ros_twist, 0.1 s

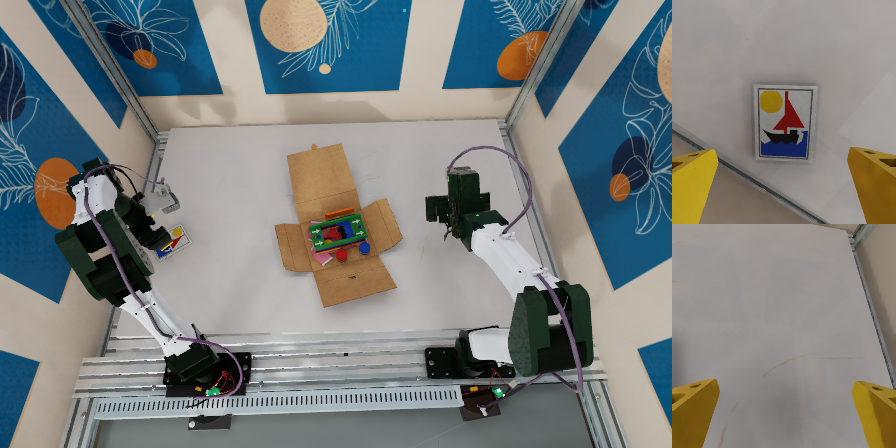R 358 -302 139, 69 -19 -70, -7 -98 19, 93. L 338 463 88, 16 -16 -97, -80 -60 -3, 92. Camera -170 -9 956, 50 1 -86, -2 -100 -2

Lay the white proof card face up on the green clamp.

right_twist: {linear: {x: 0.000, y: 0.000, z: 0.000}, angular: {x: 0.00, y: 0.00, z: 0.00}}
right_gripper: {position: 0.093}
left_twist: {linear: {x: 0.001, y: 0.004, z: -0.027}, angular: {x: 0.00, y: 0.00, z: 0.00}}
left_gripper: {position: 0.093}
